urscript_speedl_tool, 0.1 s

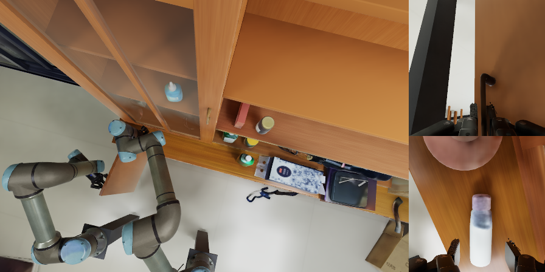R -337 1447 247, 20 98 -1, 55 -10 83, 53. L -638 1725 -31, 52 54 -67, 79 0 61, 12. Camera 1919, 0 98 18, 100 0 0

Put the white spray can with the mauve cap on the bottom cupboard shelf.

speedl(in_tool([-0.001, 0.001, 0.114, 0.00, 0.00, 0.00]), a=5) # right
rq_move(99) # right
speedl(in_tool([0.000, 0.000, 0.000, 0.00, 0.00, 0.00]), a=5) # left
rq_move(221) # left
